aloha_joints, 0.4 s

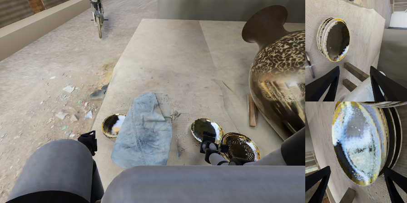R joints 1 0 11 -41 91 -7 -13, 500 -284 95, 76 -27 -60, -59 11 -80, 89. L joints 30 2 39 -103 92 42 9, 427 371 254, 90 0 -44, 44 -1 90, 49. Torso joints 178. Base. Camera 62 61 901, 69 0 -72, 0 -100 0
[0.520, 0.042, 0.688, -1.803, 1.601, 0.726, 0.150, 0.54, 0.009, -0.006, 0.200, -0.709, 1.581, -0.114, -0.227, 0.98, 0.178, 0.000, 0.000, 0.000]

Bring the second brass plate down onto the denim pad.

[0.520, 0.042, 0.688, -1.803, 1.601, 0.726, 0.150, 0.56, 0.010, 0.012, 0.164, -0.713, 1.621, -0.124, -0.231, 1.00, 0.178, 0.000, 0.000, 0.000]
